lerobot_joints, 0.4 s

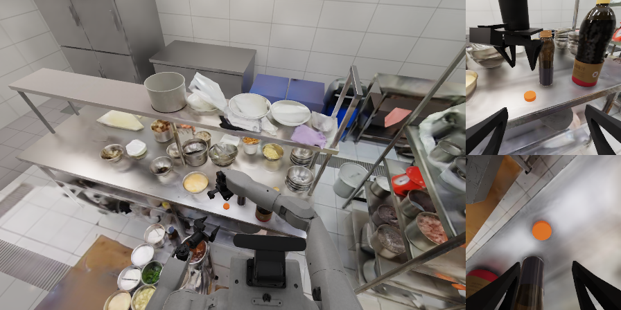R joints -72 -3 87 60 15 -21 82, 639 164 132, 0 0 -100, 81 58 1, 60. L joints -30 30 4 -123 24 8 22, 450 216 157, 82 -56 -14, -56 -83 0, 89. Camera -53 79 1251, 68 4 -73, 6 -100 1
{"right_j1.pos": -71.9, "right_j2.pos": -3.4, "right_j3.pos": 86.5, "right_j4.pos": 60.1, "right_j5.pos": 14.7, "right_j6.pos": -21.2, "right_j7.pos": 82.3, "right_grip.pos": 67, "left_j1.pos": -29.8, "left_j2.pos": 29.8, "left_j3.pos": 3.5, "left_j4.pos": -122.6, "left_j5.pos": 24.2, "left_j6.pos": 8.3, "left_j7.pos": 21.7, "left_grip.pos": 99}

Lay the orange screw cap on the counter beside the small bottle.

{"right_j1.pos": -71.6, "right_j2.pos": -3.3, "right_j3.pos": 86.7, "right_j4.pos": 59.8, "right_j5.pos": 14.6, "right_j6.pos": -21.6, "right_j7.pos": 82.6, "right_grip.pos": 69, "left_j1.pos": -29.8, "left_j2.pos": 29.8, "left_j3.pos": 3.5, "left_j4.pos": -122.6, "left_j5.pos": 24.2, "left_j6.pos": 8.3, "left_j7.pos": 21.7, "left_grip.pos": 100}
